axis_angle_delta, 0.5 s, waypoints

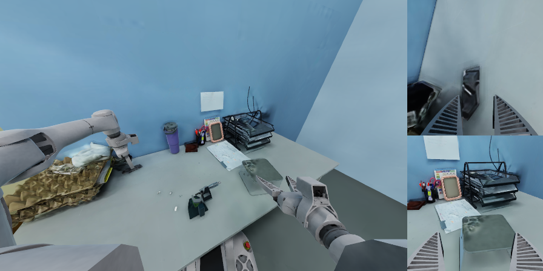R 212 -272 189, 93 -3 -36, -3 -100 1, 119. L 434 505 69, 12 5 -99, -74 -67 -12, 53. Base. Camera -120 26 603, 86 0 -50, -1 -100 -1

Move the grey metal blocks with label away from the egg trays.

right position: 0.0 0.0 0.0
left position: 1.3 0.8 0.2; rotation: 0.45 0.52 -0.72 2.5; gripper: 5.4
base: 0.0 0.0 0.0
